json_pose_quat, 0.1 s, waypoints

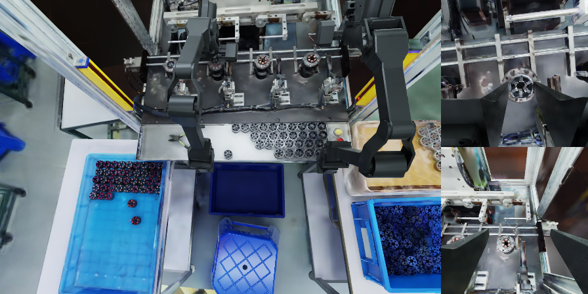R 349 -219 416, 76 2 -64, 2 -100 -1, 86. L 385 185 256, 30 -3 -95, -10 -100 0, 31. Camera -187 64 1022, 28 11 -95, 3 -99 -11
{"right": {"position": [0.349, -0.219, 0.416], "rotation": [0.006, -0.907, -0.006, -0.422], "gripper": 0.086}, "left": {"position": [0.385, 0.185, 0.256], "rotation": [0.006, 0.987, -0.049, 0.151], "gripper": 0.031}}

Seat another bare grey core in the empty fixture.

{"right": {"position": [0.349, -0.219, 0.417], "rotation": [0.006, -0.906, -0.007, -0.422]}, "left": {"position": [0.385, 0.186, 0.247], "rotation": [0.006, 0.987, -0.051, 0.152], "gripper": 0.000}}
